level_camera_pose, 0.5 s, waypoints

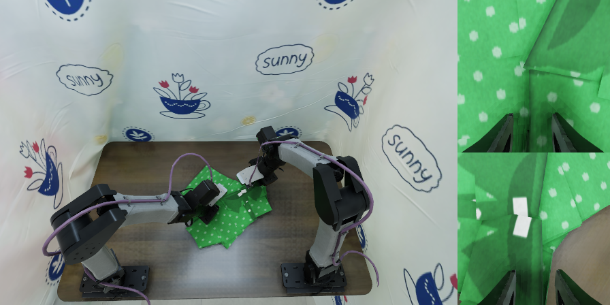R 111 812 413, -35 93 -5, -51 -15 85, 29. L -41 851 326, 34 87 36, 74 0 -68, 29. Camera 880, 2 83 56, 100 -3 0
R528703353465593495449485585029 L490713332534587536574500432029

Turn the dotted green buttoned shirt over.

R528703353465593495449485585000 L490712332533587536574500432000
